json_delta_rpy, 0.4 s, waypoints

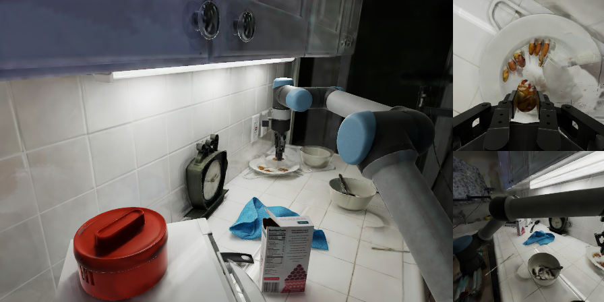R 665 519 81, 1 -2 -100, 97 23 0, 26. Camera -467 455 500, 91 23 -34, 25 -97 2

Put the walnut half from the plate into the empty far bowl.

{"arm": {"position": {"x": 45.7, "y": -94.1, "z": 36.5}, "rotation": {"roll": 11.5, "pitch": -2.6, "yaw": -35.6}, "grip": 0.30}}
